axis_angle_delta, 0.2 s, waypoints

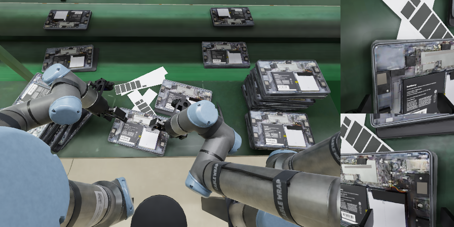R 314 23 54, 12 41 -91, -25 -87 -42, 88. L 372 213 54, -12 -41 -90, -26 -87 43, 88. Camera 79 4 767, 41 -2 -91, -2 -100 2

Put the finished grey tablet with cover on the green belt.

right position: 0.1 0.4 -2.3; rotation: -0.27 0.35 -0.90 0.2
left position: -0.2 -0.5 -2.3; rotation: 0.01 0.99 0.17 0.1
